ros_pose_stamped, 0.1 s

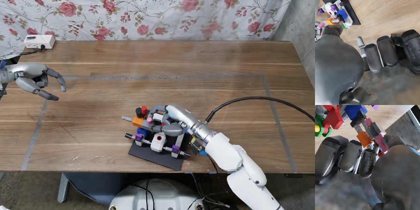R 408 21 185, 3 83 -56, -100 5 3, 13, tips -47 -143 236, -47 -164 236, -18 -133 140, 0 -134 138, 15 -145 126. L 478 322 254, -37 -58 -73, 92 -14 -35, 39, tips -64 140 220, -65 188 221, -27 150 121, -12 153 121, 8 162 108. Camera 32 1 866, 55 -1 -84, -1 -100 0
right_pose: {position: {x: 0.4082, y: 0.0206, z: 0.1854}, orientation: {x: -0.604, y: 0.645, z: 0.331, w: 0.332}}
right_gripper: {position: 0.0125}
right_thumb: {thumb_x: -0.0468, thumb_y: -0.1428, thumb_z: 0.2357}
right_index: {index_x: -0.0466, index_y: -0.1643, index_z: 0.2356}
right_middle: {middle_x: -0.0181, middle_y: -0.1334, middle_z: 0.1395}
right_ring: {ring_x: 0.0003, ring_y: -0.1338, ring_z: 0.1377}
right_little: {little_x: 0.0150, little_y: -0.1445, little_z: 0.1258}
left_pose: {position: {x: 0.4781, y: 0.3216, z: 0.2544}, orientation: {x: 0.666, y: 0.649, z: -0.359, w: 0.084}}
left_gripper: {position: 0.0387}
left_thumb: {thumb_x: -0.0643, thumb_y: 0.1398, thumb_z: 0.2202}
left_index: {index_x: -0.0649, index_y: 0.1884, index_z: 0.2205}
left_middle: {middle_x: -0.0274, middle_y: 0.1497, middle_z: 0.1209}
left_ring: {ring_x: -0.0117, ring_y: 0.1528, ring_z: 0.1208}
left_little: {little_x: 0.0077, little_y: 0.1623, little_z: 0.1082}

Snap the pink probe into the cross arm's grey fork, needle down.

right_pose: {position: {x: 0.4082, y: 0.0216, z: 0.1855}, orientation: {x: -0.606, y: 0.643, z: 0.332, w: 0.331}}
right_gripper: {position: 0.0284}
right_thumb: {thumb_x: -0.0468, thumb_y: -0.1427, thumb_z: 0.2358}
right_index: {index_x: -0.0466, index_y: -0.1642, index_z: 0.2355}
right_little: {little_x: 0.0149, little_y: -0.1447, little_z: 0.1258}
left_pose: {position: {x: 0.4780, y: 0.3218, z: 0.2544}, orientation: {x: 0.666, y: 0.648, z: -0.359, w: 0.084}}
left_gripper: {position: 0.0405}
left_thumb: {thumb_x: -0.0645, thumb_y: 0.1400, thumb_z: 0.2201}
left_middle: {middle_x: -0.0274, middle_y: 0.1498, middle_z: 0.1208}
left_ring: {ring_x: -0.0117, ring_y: 0.1527, ring_z: 0.1209}
